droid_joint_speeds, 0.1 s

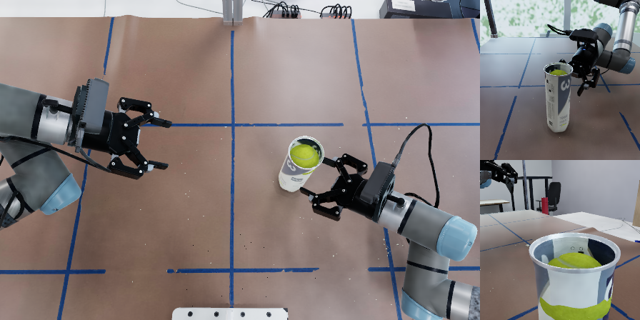R joints 20 -82 88 11 75 21, 408 -191 126, 54 76 -37, 81 -58 0, 88. L joints -43 -114 -89 -175 -131 -12, 431 111 244, -2 -85 -53, -100 2 0, 87. Camera 186 -20 807, 35 -1 -94, -2 -100 1

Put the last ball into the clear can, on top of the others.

[-0.12, -0.35, 0.25, 0.11, -0.11, -0.03, 0.00, 0.00, 0.00, 0.00, 0.00, 0.00, 0.00, 0.00]
